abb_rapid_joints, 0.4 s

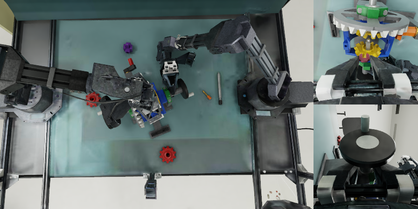R joints -27 51 0 68 118 126, 5 -84 90, -98 -12 14, 14 2 99, 25. L joints -8 17 -9 5 75 144, -46 3 173, 6 -12 -99, 90 44 0, 21. Camera -161 -10 797, 16 -2 -99, -2 -100 2
T_ROB_R: MoveAbsJ [-27.5,51.1,-0.4,67.5,117.8,125.6], vmax, fine, tool0;
T_ROB_R: g_MoveTo 25.5;
T_ROB_L: MoveAbsJ [-8.0,17.1,-8.9,5.3,75.2,143.9], vmax, fine, tool0;
T_ROB_L: g_MoveTo 20.9;

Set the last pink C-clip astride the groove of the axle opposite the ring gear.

T_ROB_R: g_MoveTo 25.6;
T_ROB_L: MoveAbsJ [-6.3,16.3,-3.1,4.2,69.7,150.6], vmax, fine, tool0;
T_ROB_L: g_MoveTo 10.9;
